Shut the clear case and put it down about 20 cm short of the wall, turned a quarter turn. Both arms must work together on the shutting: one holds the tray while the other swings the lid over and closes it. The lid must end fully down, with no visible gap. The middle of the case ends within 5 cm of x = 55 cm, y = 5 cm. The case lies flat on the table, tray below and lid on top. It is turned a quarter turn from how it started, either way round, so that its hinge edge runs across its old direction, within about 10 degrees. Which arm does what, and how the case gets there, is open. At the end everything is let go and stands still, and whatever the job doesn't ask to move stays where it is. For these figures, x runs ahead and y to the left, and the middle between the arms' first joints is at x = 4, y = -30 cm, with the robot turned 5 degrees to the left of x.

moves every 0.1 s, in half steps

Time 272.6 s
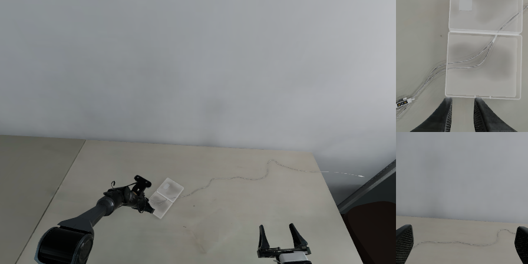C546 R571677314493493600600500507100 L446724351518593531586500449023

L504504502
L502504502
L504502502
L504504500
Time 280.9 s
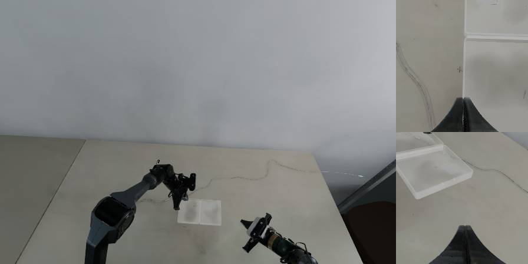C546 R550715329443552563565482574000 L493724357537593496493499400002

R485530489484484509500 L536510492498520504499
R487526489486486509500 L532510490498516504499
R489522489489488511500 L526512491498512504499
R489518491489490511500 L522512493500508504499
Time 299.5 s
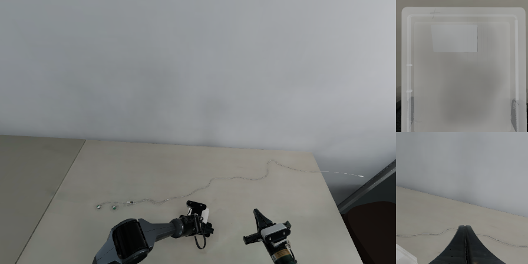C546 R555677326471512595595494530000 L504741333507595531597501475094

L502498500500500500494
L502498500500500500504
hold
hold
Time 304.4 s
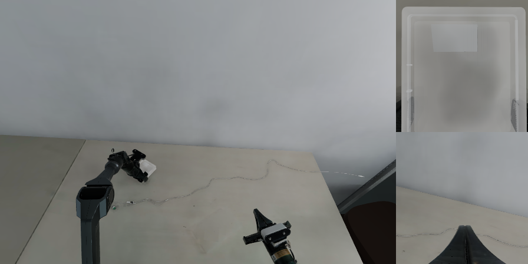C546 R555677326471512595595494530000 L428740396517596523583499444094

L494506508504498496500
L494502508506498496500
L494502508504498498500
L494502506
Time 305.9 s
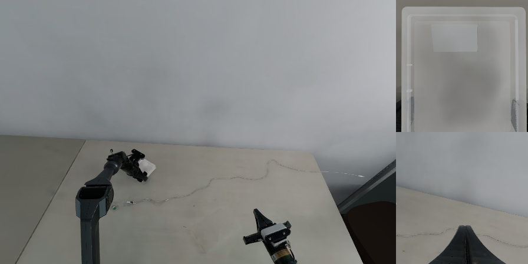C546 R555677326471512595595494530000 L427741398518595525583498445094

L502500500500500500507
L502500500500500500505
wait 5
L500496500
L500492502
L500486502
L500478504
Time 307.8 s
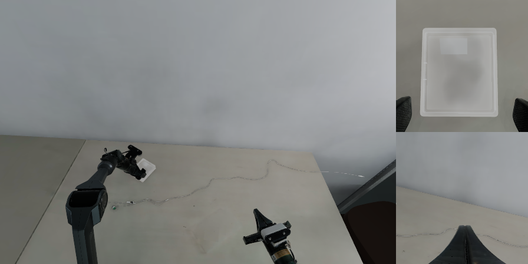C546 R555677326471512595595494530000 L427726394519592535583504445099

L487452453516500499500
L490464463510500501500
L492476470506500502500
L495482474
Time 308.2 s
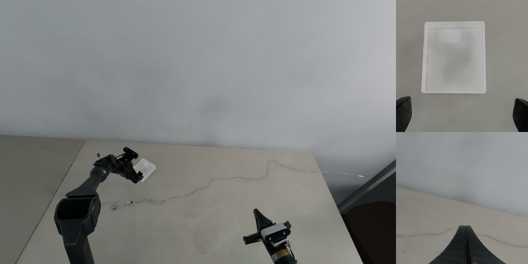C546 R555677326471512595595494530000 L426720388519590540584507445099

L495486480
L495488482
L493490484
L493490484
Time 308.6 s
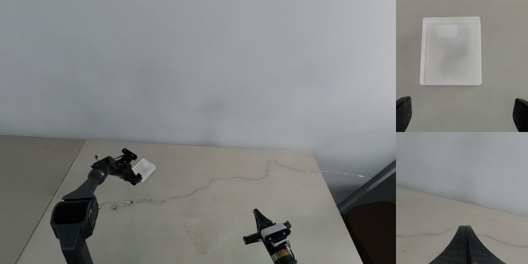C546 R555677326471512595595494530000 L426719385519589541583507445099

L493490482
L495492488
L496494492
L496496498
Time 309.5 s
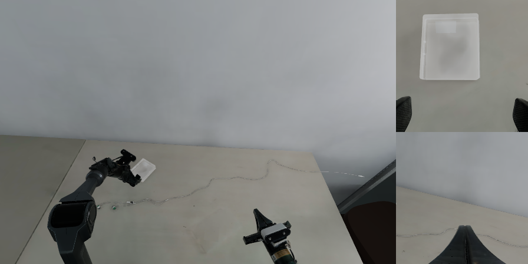C546 R555677326471512595595494530000 L425718383519589541583508445099

hold
hold
hold
hold
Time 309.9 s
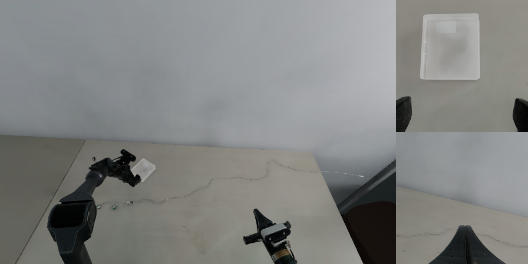C546 R555677326471512595595494530000 L425718383519589541583508445099

hold
hold
hold
hold
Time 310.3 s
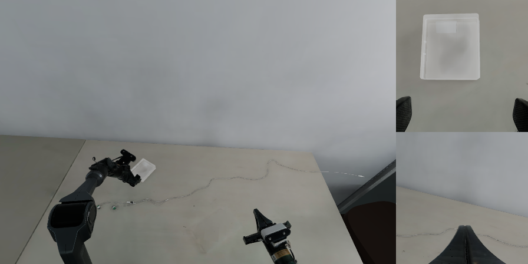C546 R555677326471512595595494530000 L425718383519589541583508446099

hold
hold
hold
hold
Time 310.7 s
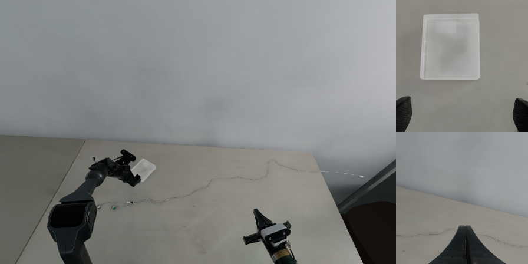C546 R555677326471512595595494530000 L425718383519589541583508446099

done
